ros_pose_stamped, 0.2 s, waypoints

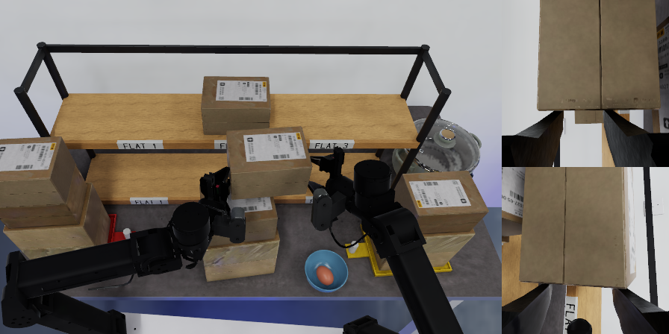R 283 -158 386, 76 53 -37, 42 4 91, 59. L 256 29 394, 95 -31 -8, -8 -1 -100, 38. Camera -246 -16 1084, 61 -1 -79, 2 -100 2
right_pose: {position: {x: 0.2831, y: -0.1581, z: 0.3860}, orientation: {x: 0.456, y: 0.692, z: 0.521, w: 0.206}}
right_gripper: {position: 0.0588}
left_pose: {position: {x: 0.2561, y: 0.0286, z: 0.3938}, orientation: {x: -0.440, y: 0.587, z: -0.558, w: 0.388}}
left_gripper: {position: 0.0375}

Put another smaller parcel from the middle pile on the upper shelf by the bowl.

right_pose: {position: {x: 0.2833, y: -0.1556, z: 0.4005}, orientation: {x: 0.404, y: 0.708, z: 0.557, w: 0.160}}
right_gripper: {position: 0.0591}
left_pose: {position: {x: 0.2648, y: -0.0311, z: 0.3987}, orientation: {x: -0.387, y: 0.619, z: -0.594, w: 0.338}}
left_gripper: {position: 0.0376}
